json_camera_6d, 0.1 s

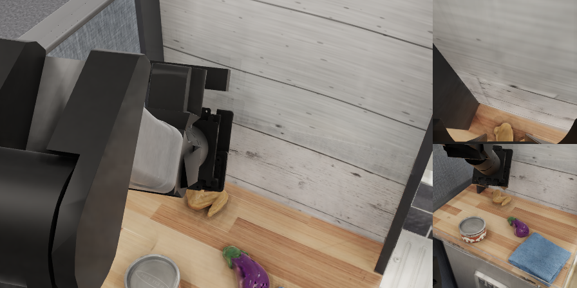R -30 41 756, 14 -8 99, 98 13 -13, 50. Camera 612, 0 -70 -71
{"arm": {"position": [-0.030, 0.041, 0.756], "rotation": [0.116, -0.988, -0.099, 0.983, 0.128, -0.131], "gripper": 0.050}}

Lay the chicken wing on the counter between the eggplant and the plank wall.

{"arm": {"position": [-0.030, 0.038, 0.754], "rotation": [0.111, -0.988, -0.105, 0.985, 0.123, -0.123], "gripper": 0.049}}
